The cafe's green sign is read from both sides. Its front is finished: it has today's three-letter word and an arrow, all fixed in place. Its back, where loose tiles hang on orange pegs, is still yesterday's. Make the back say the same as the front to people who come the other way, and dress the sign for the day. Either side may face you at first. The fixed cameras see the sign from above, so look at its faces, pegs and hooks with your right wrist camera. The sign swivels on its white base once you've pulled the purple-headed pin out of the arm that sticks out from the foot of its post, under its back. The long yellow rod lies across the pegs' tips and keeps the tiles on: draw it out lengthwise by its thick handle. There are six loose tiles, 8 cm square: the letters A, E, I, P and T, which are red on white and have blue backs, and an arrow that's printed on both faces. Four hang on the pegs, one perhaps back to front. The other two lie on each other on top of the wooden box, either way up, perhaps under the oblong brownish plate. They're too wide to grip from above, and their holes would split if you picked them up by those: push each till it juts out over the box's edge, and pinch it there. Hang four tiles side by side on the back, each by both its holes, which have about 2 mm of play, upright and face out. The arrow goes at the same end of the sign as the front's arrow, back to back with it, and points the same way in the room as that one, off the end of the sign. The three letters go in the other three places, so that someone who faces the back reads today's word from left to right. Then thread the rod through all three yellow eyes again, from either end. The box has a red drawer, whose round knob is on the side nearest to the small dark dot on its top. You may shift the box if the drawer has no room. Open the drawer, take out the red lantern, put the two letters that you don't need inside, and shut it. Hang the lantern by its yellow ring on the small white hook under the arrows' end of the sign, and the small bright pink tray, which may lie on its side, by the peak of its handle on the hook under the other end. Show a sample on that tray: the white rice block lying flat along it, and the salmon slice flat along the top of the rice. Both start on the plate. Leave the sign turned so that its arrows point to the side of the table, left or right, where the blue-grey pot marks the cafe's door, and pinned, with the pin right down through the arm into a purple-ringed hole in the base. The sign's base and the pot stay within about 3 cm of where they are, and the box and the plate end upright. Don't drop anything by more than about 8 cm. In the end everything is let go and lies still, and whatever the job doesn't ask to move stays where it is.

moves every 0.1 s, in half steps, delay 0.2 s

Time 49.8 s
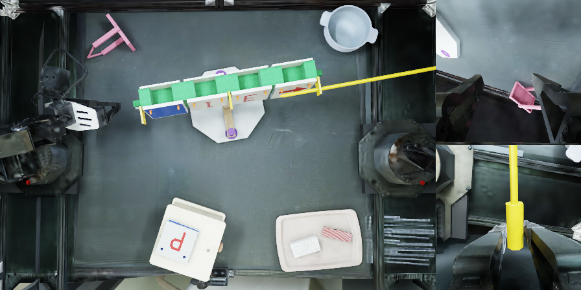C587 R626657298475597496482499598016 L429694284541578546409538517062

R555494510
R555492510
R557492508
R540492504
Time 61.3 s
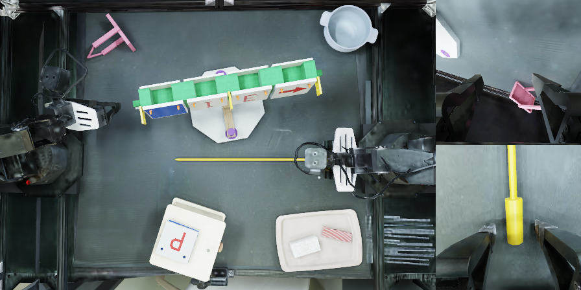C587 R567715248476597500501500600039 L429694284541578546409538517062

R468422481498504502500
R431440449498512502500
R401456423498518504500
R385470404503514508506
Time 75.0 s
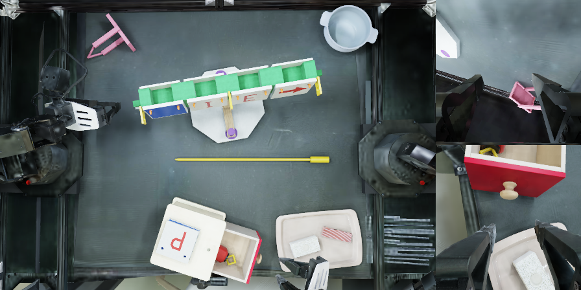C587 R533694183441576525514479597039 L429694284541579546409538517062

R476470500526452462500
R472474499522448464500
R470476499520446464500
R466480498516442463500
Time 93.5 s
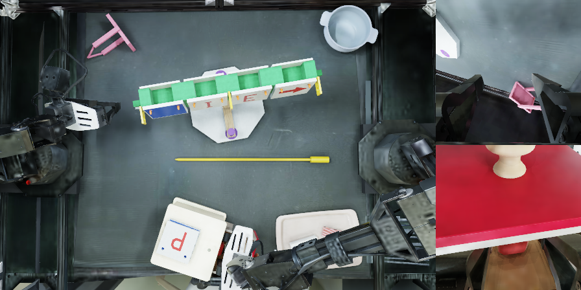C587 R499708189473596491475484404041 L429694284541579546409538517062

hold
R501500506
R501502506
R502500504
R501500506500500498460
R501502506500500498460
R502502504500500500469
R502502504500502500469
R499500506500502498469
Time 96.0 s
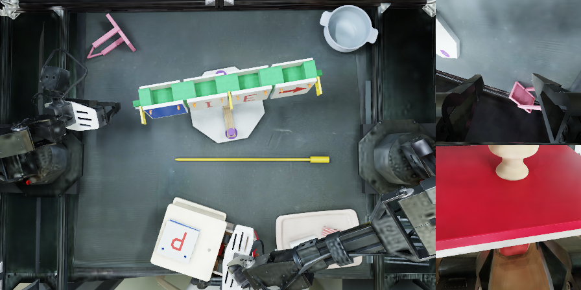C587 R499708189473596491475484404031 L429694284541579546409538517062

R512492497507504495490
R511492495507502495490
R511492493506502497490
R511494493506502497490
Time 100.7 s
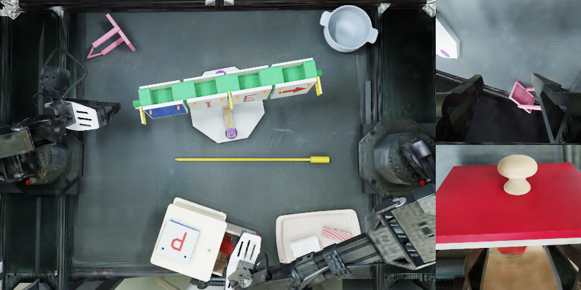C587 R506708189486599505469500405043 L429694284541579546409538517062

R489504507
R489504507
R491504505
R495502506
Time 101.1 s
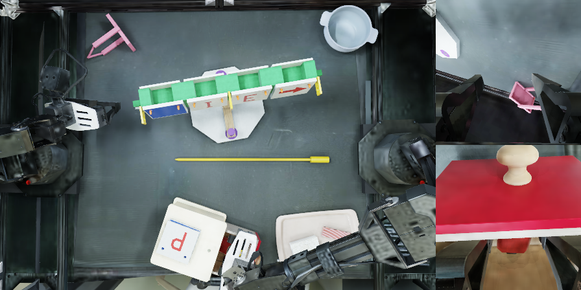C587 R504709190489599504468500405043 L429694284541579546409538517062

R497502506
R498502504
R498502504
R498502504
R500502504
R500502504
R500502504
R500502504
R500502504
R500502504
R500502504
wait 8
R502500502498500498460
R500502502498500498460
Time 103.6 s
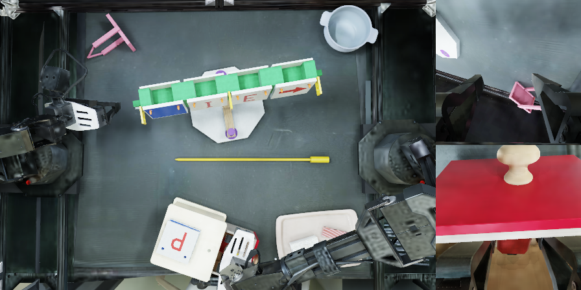C587 R503709191489599503468500405037 L429694284541579546409538516062

R500500500
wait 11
R500490498498500498490
R503484494497500494490
R505476492495500487490
R505466490494498483490
R505462490492498481490
R503462492490500479490
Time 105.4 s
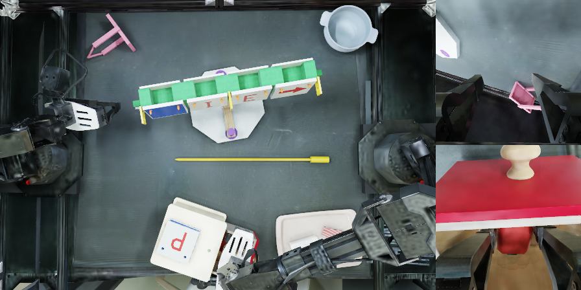C587 R503707191495600503467501406037 L429694284541579546409538516062

R503460490488500477490
R507462489489498475490
R509460489489498473490
R511460487489498473490
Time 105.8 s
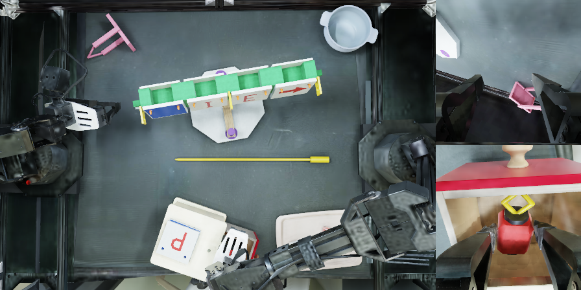C587 R504702191510599498467501406037 L429694284541579546409538516062

R514460485489498475490
R516458486488498479490
R520452484490498481490
R520448482491498485490
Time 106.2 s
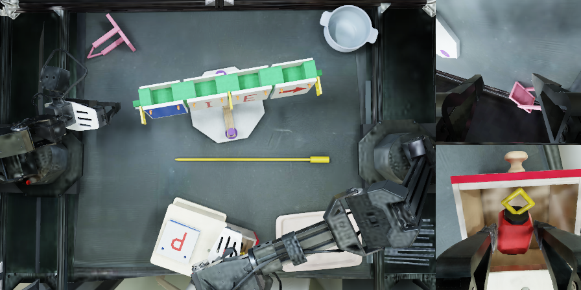C587 R506697191527596492467502406037 L429694284541579546409538516062

R520436482493498489490
R518428486495498493490
R518434500504516496490
R519442510514534497490
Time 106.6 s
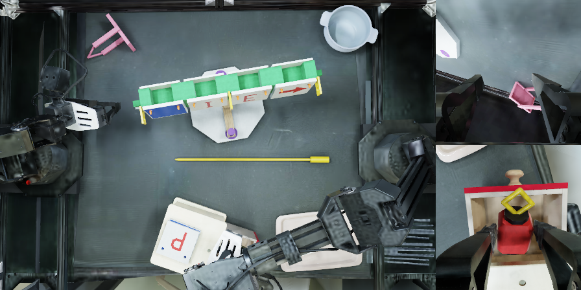C587 R508689189536593489467501405037 L429694284541579546409538516062

R520448522520550500490
R527456533526560501490
R528466537526564501490
R530472537526564503490
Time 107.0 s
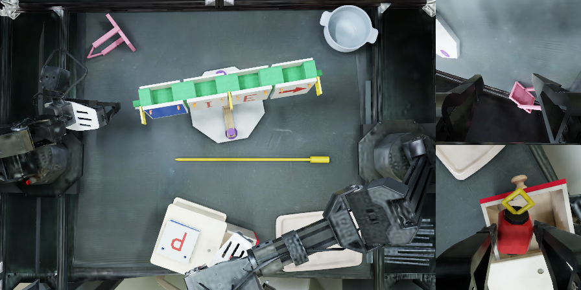C587 R511684191537592490450511414037 L429694284541579546409538516062

R533478536526566503490
R532484538526566503490
R534490538524566502490
R534496538524566502490
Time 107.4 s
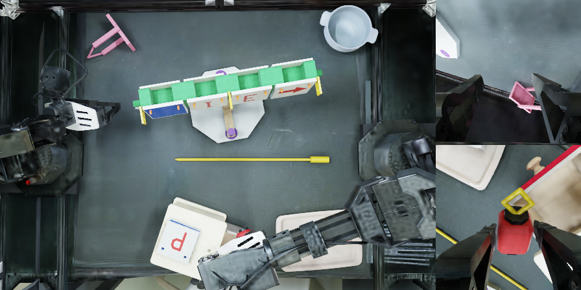C587 R515682200534594493417526451037 L429694284541579546409538516062

R534500538524566504490
R534504538524566504490
R536506536521566506490
R534510538521568506490
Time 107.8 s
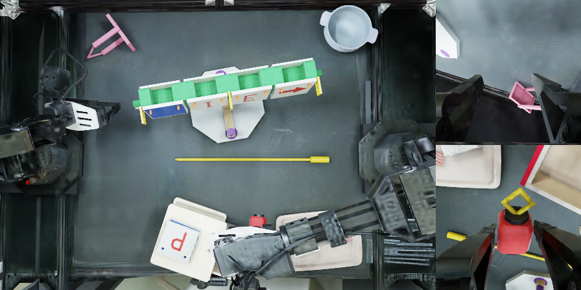C587 R521683208531595495405531496037 L429694284541579546409538516062

R535514536521568508490
R536518538521568508490
R536520536519566510490
R537522534519566510490
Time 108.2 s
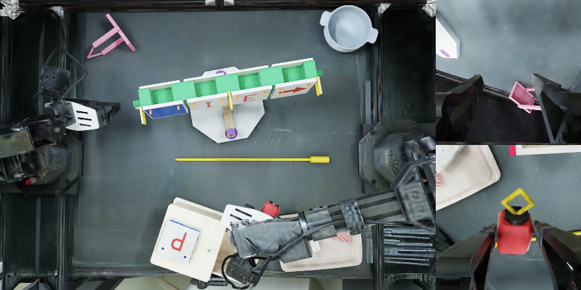C587 R526687215527596497413526542037 L429694284541579546409538516062

R536524536519566512490
R536526536517568512490
R536526538517568514490
R536528538517568514490
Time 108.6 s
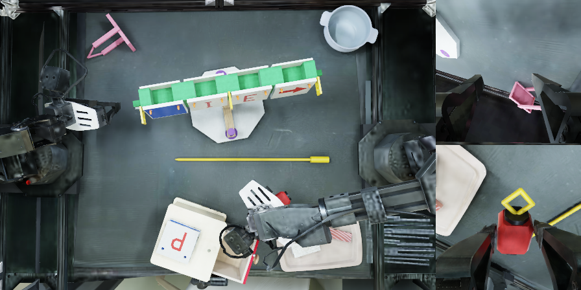C587 R532692222521598499440514578037 L429694284541579546409538516062

R531534531513556513490
R526542525509546511490
R517552514505526509490
R510558505501510506490
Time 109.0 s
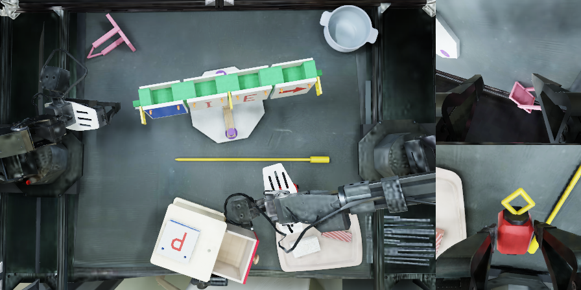C587 R537697228515599501472503596037 L429694284541579546409538516062

R506554499
R506550497
R504540498
R506536499
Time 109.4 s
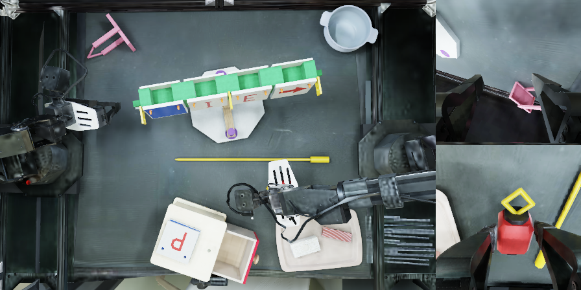C587 R539707230511599502484500599037 L429694284541579546409538516062

R506524499
R506514499
R506508499
R506506499
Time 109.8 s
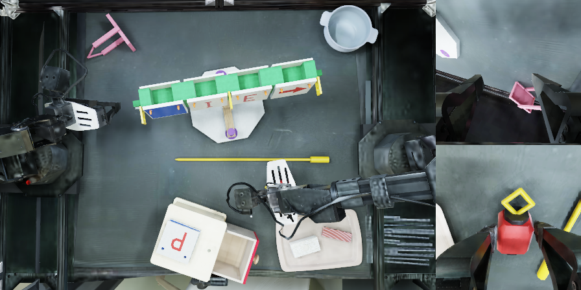C587 R539711230511599501484500599037 L429694284541579546409538516062

R508506499
R508506499
R508506499
R506504499
R506504499
R504504498
R504504498
R504504498
R506504499
R506504499
R504502496
R502502496
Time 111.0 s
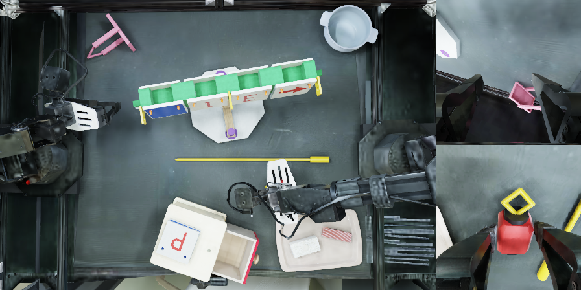C587 R539712230511599502484500599037 L429694284541579546409538516062

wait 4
R502504498
R502506498
R500504498500500500516
R502502498500498498516
R502500498500500500513
hold
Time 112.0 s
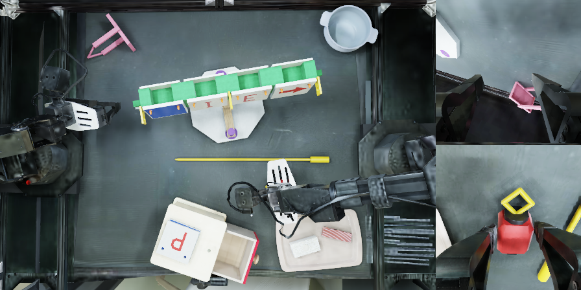C587 R539713230512599502484500599044 L429694284541579546409538516062

hold
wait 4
R500470498
R500442498
R490418501500498502500
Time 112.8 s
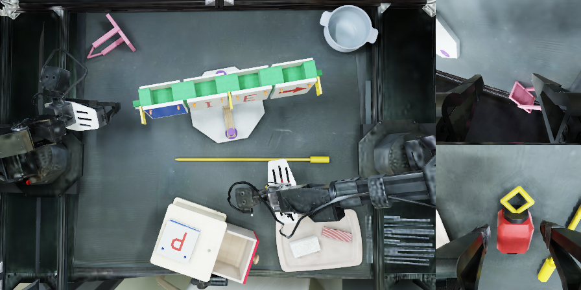C587 R540713230512599502484500599051 L429694284541579546409538516062

R478408502497498508500
R448398521488494519495
R419390540481490528495
R404382556480494536493
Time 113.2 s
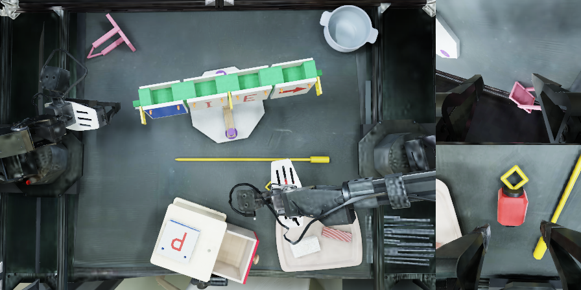C587 R539701231511599501482501598050 L429694284541579546409538516062

R403382560480494540500
R405378559481492546493
R407376561485492549495
R411374565490490553493
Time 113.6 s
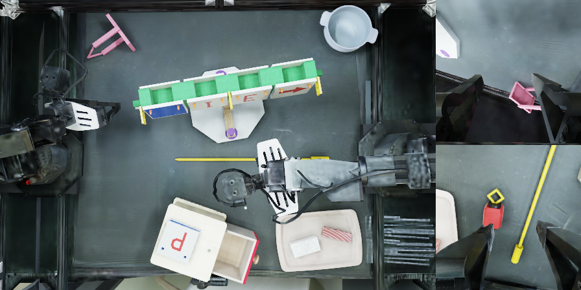C587 R525683239493599490474508596042 L429694284541579546409538516062

R415372568494488554500
R420374578496492554495
R424378589498498554500
R433390608495512550500
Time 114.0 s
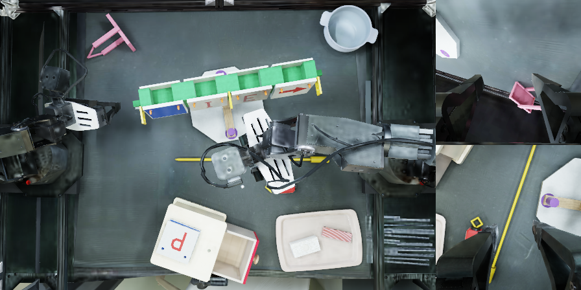C587 R511664250466592482464505593034 L429694284541579546409538516062

R441398621491522545500
R453424622486532537500
R460450616481536528500
R460490572486524519500
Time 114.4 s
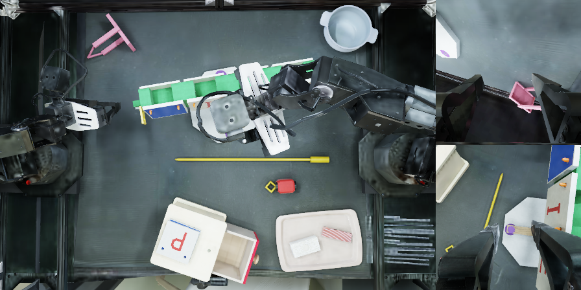C587 R501648267442579482470499595032 L429694284541579546409538516062

R460518534493512511500
R471516507499502506500
R484510500
R492500499
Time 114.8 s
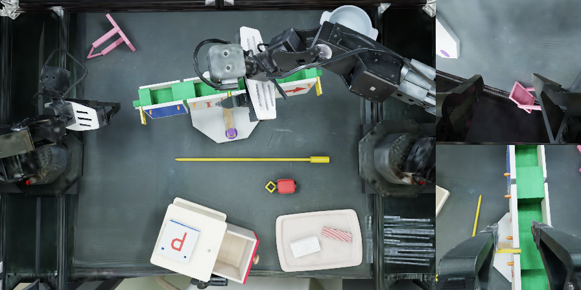C587 R495647279432572486483504599032 L429694284541579546409538516062

R494500501
R494498499
R494500499
R494500499
R494500499
R496500502
R496500502
hold
R498498502
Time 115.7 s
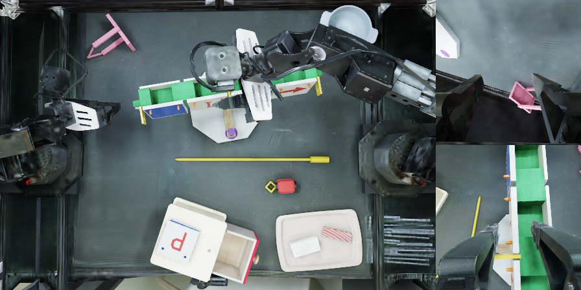C587 R494648279432572486483503598032 L429694284541579546409538516062

R496496502
R498498502
hold
R498494502
R498496502
R498494502
hold
R500496502
R500496502
R498494502
R498496502
R500496502
R500496502
R492508501
R486514499502502502500
R484518498
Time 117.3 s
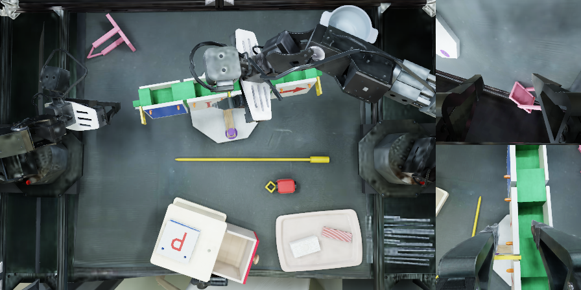C587 R494648279432572485483504598032 L429694284541579546409538516062

R486518497
R490516497
R490516497
R490514497
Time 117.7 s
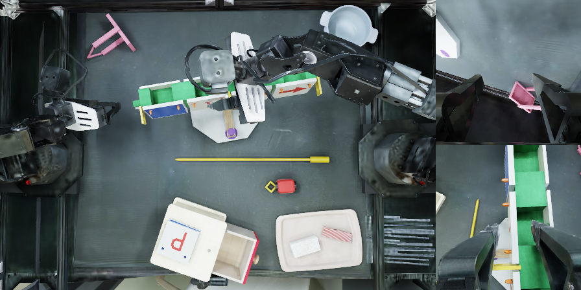C587 R492651279431572487484503599032 L429694284541579546409538516062

R490514495
R492514495
R496508496
R498504496
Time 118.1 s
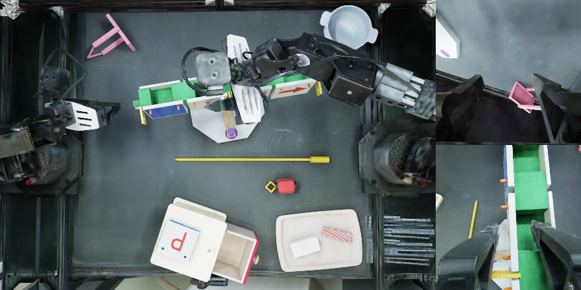C587 R490654279432572487484503599032 L429694284541579546409538516062

hold
hold
hold
R500500498500500500468
R500500498500500500468
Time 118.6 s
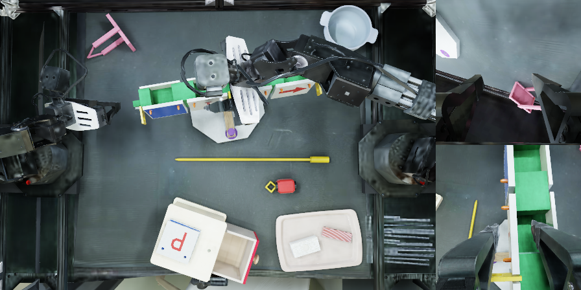C587 R490654279432572487484503599032 L429694284541579546409538516062

R500500498500500500482
R500500502500502500494
R500500502502502500494
R500500502502500500494
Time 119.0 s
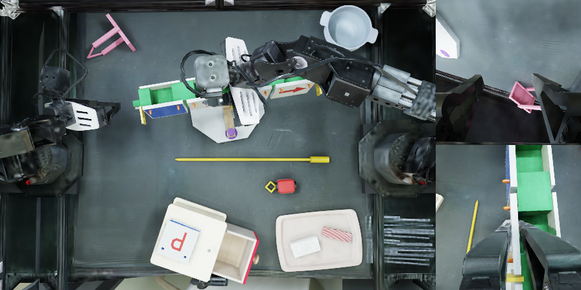C587 R490654278432572486484503599007 L429694284541579546409538516062

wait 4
R503498494
R503498488
R504496480
R505496468
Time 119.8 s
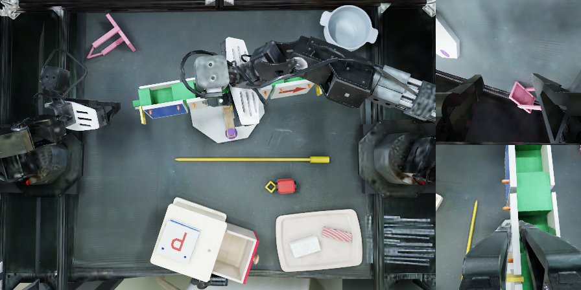C587 R490654279431572487484502599007 L429694284541579546409538516062

R507494454
R508494445
R507496428500492500494
R508492418504486502494
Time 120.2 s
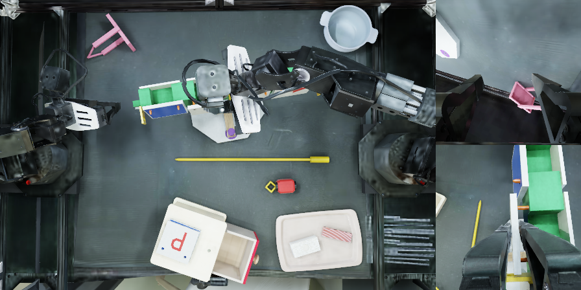C587 R490655274432572487484502599007 L429694284541579546409538516062

R513496391508468503494
R520502365512452501494
R526508350510444503494
R528512346508442505494
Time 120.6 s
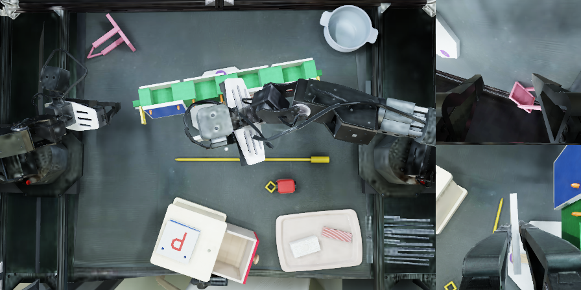C587 R492656257435573480471499596007 L429694284541579546409538516062

R532512348505444509494
R534514351505444509494
R538514351505446511494
R541514351503446512494
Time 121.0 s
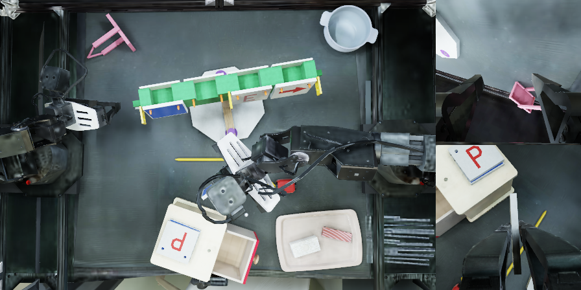C587 R496660230443573462438493578007 L429694284541579546409538516062

R543524354503448514494
R543532356503450514494
R537550371506456517494
R532564385510458517494
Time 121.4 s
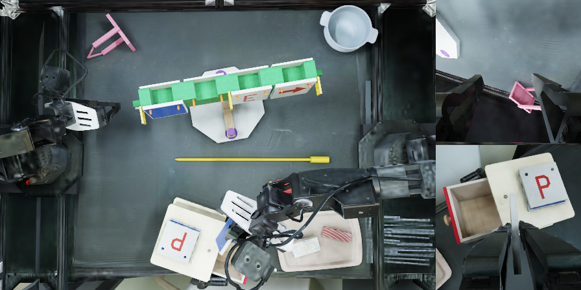C587 R503663204453570446416483552007 L429694284541579546409538516062

R517574431507476511494
R505582470502492502494
R496584498
R493582505
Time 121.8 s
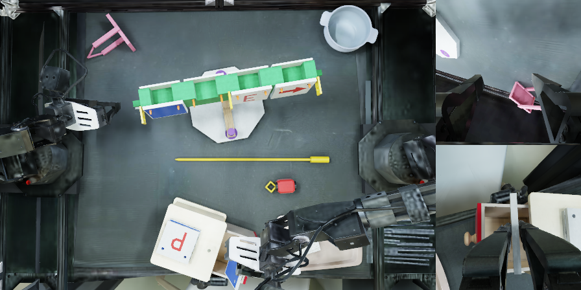C587 R508674186460569440409473530007 L429694284541579546409538516062

R495574506
R495562506
R497552506
R499548506
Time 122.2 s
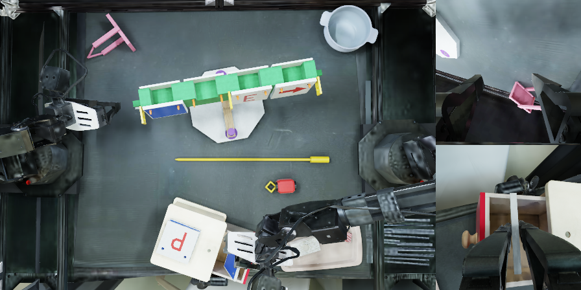C587 R508688185460569440409472529007 L429694284541579546409538516062

R497530506
R497512506
R501504506
R499502506
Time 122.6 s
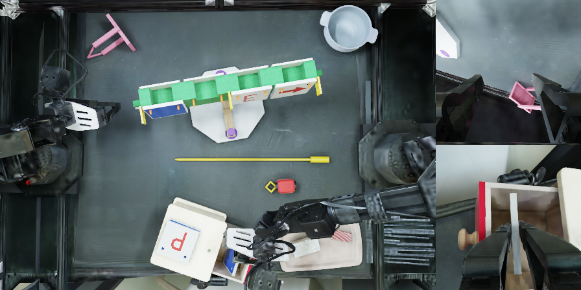C587 R507695185459569440409472530007 L429694284541579546409538516062

R499502506
R502502504
R502500504
R502500504
R502500504
R500500504
R502500504
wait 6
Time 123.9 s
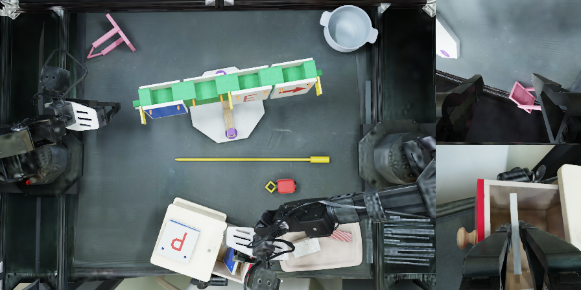C587 R507695186459569440409473531007 L429694284541579546409538517062

hold
hold
R500500500500500500516 L526482466499522514495
R500500500500500500516 L549464433495542526495
R500500500500500500512 L568448405495556532492
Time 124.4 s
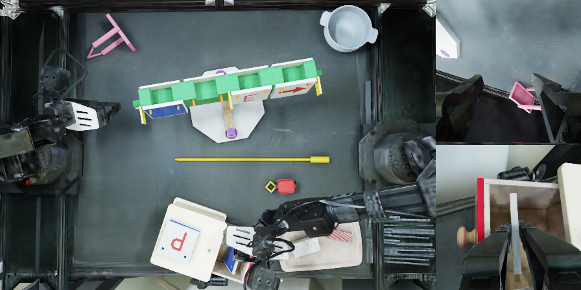C587 R507696186459569440409473531008 L429694284541579546409537518062

L569442397495558532494
R512480517 L568438390495558530492
R523460535 L566438390495556530494
R520446544492504497500 L562446386497556530492
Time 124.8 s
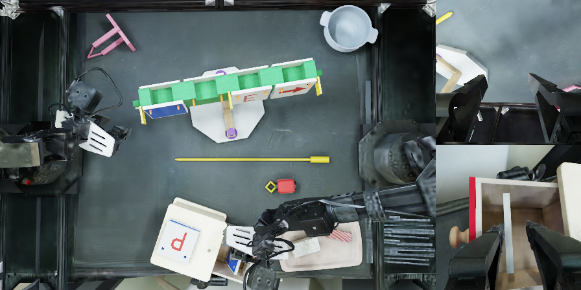C587 R507696186459569440409473531021 L438688270538587532413521544054

R511442545485510492500 L560454384499556530494
R494450542470522483500 L557468381499558530493
R480454536457530473500 L553476381499560530495
R472460533449534469505 L547484380501558530493
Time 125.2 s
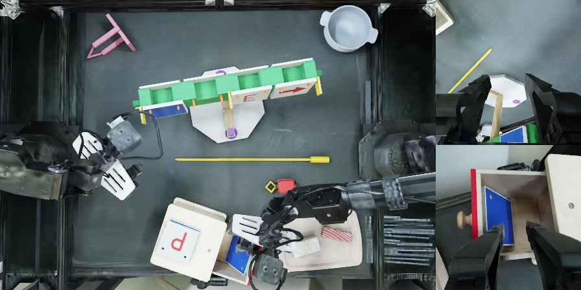C587 R511689193460568438409478535021 L449679251528594519432506573044

R466462533447534466505 L545488378501558528495
R462470532447534466505 L545492374503562524500
R458472534447534466500 L543494374504562523500
R456476540447536468500 L543494372504564519500
